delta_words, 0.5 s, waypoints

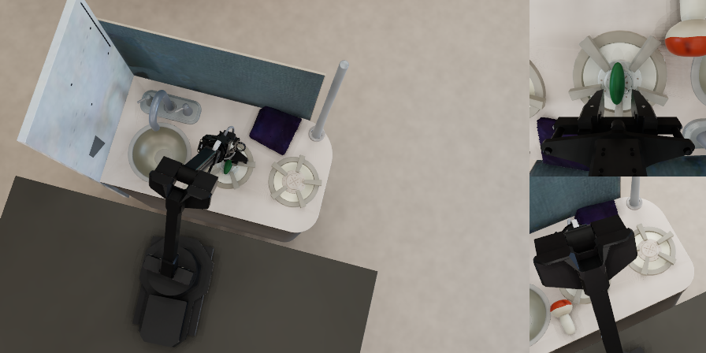R -79 1240 267, 1 100 2, -95 0 30, 31. Camera 1296, 1 98 18, 100 -1 0

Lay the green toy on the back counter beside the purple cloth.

R left 1 down 32 near 7 tipnear 1 cw 1 tipleft 1 close 23
